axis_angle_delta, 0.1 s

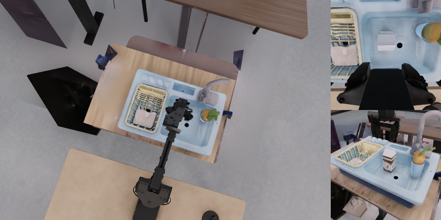R 302 -15 162, 2 0 -100, -3 -100 0, 50. Camera 117 -14 1180, 18 5 -98, 28 -96 0

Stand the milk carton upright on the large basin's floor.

position: -1.1 0.7 0.7; rotation: 0.34 0.79 0.51 1.0; gripper: 5.1
